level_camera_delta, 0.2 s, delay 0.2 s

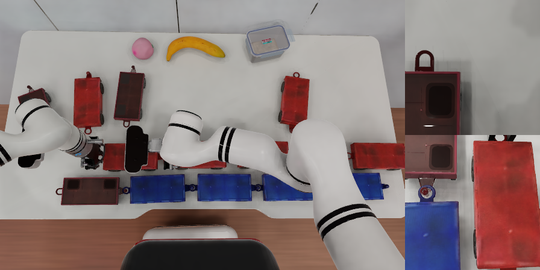R -74 803 154, -17 98 8, -1 -8 100, 21. L -266 817 150, 0 100 -1, -2 1 100, 21. Camera 858, 3 97 26, 100 -3 0

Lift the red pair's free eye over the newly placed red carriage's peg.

R490510500500499500479 L500500500500500500479
